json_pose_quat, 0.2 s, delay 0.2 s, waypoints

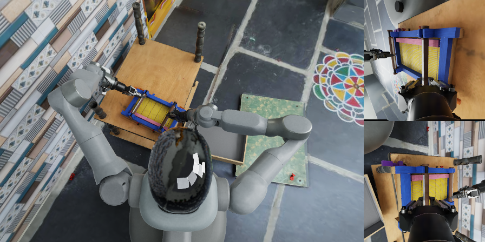R 407 98 437, 25 65 -72, 26 67 69, 18. L 514 257 424, -1 -76 -65, 25 63 -73, 18. Camera -41 0 1533, 36 2 -93, 9 -100 2
{"right": {"position": [0.407, 0.098, 0.437], "rotation": [0.070, 0.169, 0.912, 0.368], "gripper": 0.018}, "left": {"position": [0.514, 0.257, 0.424], "rotation": [0.048, 0.116, 0.902, -0.413], "gripper": 0.018}}

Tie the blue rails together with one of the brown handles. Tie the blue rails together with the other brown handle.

{"right": {"position": [0.408, 0.099, 0.437], "rotation": [0.068, 0.171, 0.911, 0.368], "gripper": 0.000}, "left": {"position": [0.514, 0.258, 0.424], "rotation": [0.049, 0.114, 0.903, -0.411], "gripper": 0.000}}
